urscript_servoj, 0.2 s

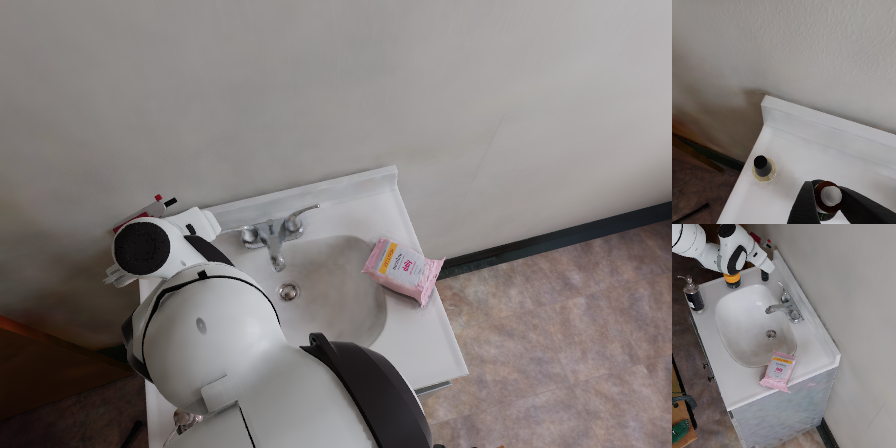R joints -3 16 16 -129 -28 174 65, 621 184 107, 46 14 -88, 30 -95 0, 21. Camera 179 -40 894, 45 -12 -89, -30 -95 -2
servoj([-0.0549, 0.2848, 0.2807, -2.2513, -0.4801, 3.0399, 1.1332])
rq_move(191)

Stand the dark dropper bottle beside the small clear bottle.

servoj([-0.0111, 0.3314, 0.2360, -2.2102, -0.5128, 3.0677, 1.1695])
rq_move(255)
